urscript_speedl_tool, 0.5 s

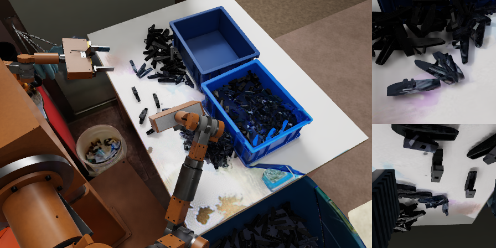R -65 868 571, -28 76 59, -91 -1 -42, 46. L -307 857 817, 89 33 31, 28 12 -95, 88. Camera 988, 0 86 52, 100 0 0

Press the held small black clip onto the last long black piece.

speedl(in_tool([0.115, 0.005, -0.125, 0.04, 0.07, -0.11]), a=5) # right
rq_move(124) # right
speedl(in_tool([0.000, 0.000, 0.000, 0.00, 0.00, 0.00]), a=5) # left
rq_move(2) # left
